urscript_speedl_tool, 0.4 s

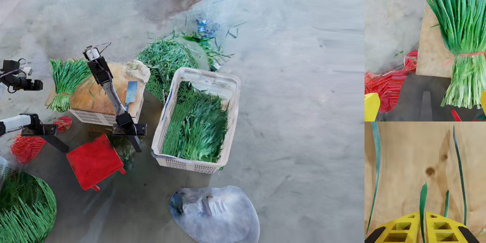R -551 1312 999, -2 100 -3, 100 2 1, 4. L -886 1138 801, 1 91 41, 100 0 0, 94. Camera 1703, 0 89 45, 100 0 0

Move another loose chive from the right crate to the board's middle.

speedl(in_tool([0.000, -0.001, -0.001, 0.00, 0.00, 0.00]), a=5) # right
rq_move(246) # right
speedl(in_tool([0.000, 0.000, 0.000, 0.00, 0.00, 0.00]), a=5) # left
rq_move(1) # left
